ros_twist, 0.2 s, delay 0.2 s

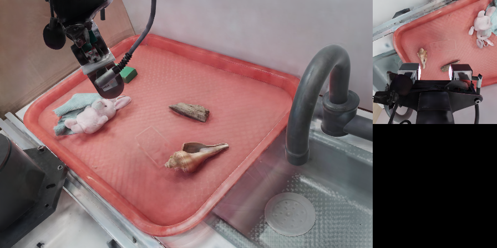R 170 -95 169, 7 -4 -100, 29 96 -1, 46. Camera 77 -397 333, 35 65 -67, 72 -65 -24

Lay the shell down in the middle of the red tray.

twist: {linear: {x: 0.052, y: -0.079, z: -0.162}, angular: {x: 0.03, y: -0.01, z: -0.31}}
gripper: {position: 0.046}
